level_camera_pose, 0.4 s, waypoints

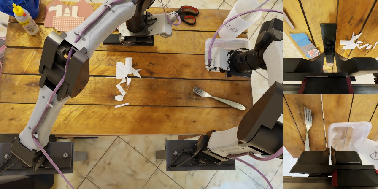R 347 789 271, -30 95 11, 2 -11 99, 2. L 8 789 375, 14 99 -2, 0 -2 -100, 37. Camera 846, 7 97 23, 100 -7 0
R587697318470595511502489599002 L502697344514599498500498400037

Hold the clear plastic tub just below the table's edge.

R549691303470594513500486599000 L502697344514599498500498400000
